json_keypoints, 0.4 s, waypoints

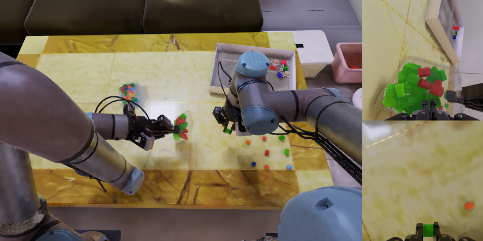R 397 -124 83, -6 7 -100, -37 -93 -5, 15. L 384 56 106, 21 -84 -50, 12 -49 87, 4. Camera 1 -1 857, 49 5 -87, 2 -100 -4
{"right": {"points": [404.7, -132.5, 202.4, 403.6, -107.2, 83.7, 390.7, -139.9, 82.1]}, "left": {"points": [358.9, 156.3, 165.7, 385.7, 49.8, 116.0, 382.9, 61.3, 95.4]}}

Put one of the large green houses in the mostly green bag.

{"right": {"points": [406.9, -94.1, 309.0, 402.7, -52.1, 196.2, 384.5, -60.8, 195.5]}, "left": {"points": [358.8, 156.3, 165.9, 385.3, 50.7, 114.5, 383.0, 60.4, 97.2]}}
